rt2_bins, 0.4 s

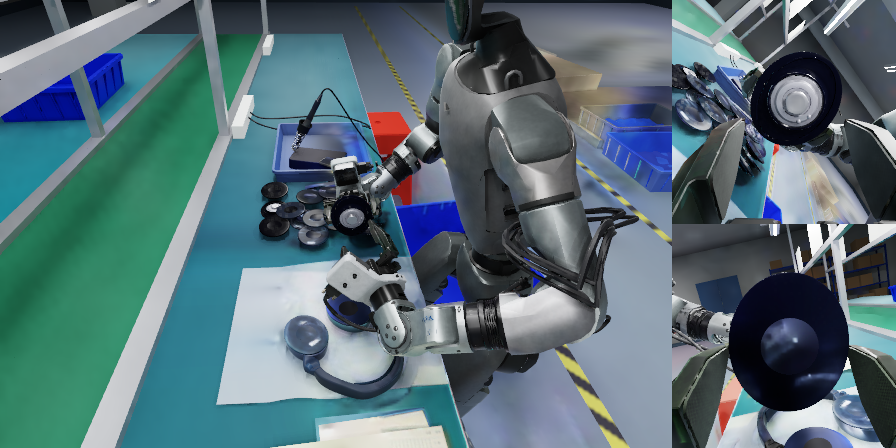R 189 7 160, 5 95 32, 97 2 -23, 68. L 180 64 158, 30 -93 21, -63 -3 77, 59. Camera 227 576 555, -2 -81 -58, -100 1 1

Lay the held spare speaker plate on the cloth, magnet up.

0 128 128 128 128 128 128 169 131 115 131 123 127 130 71
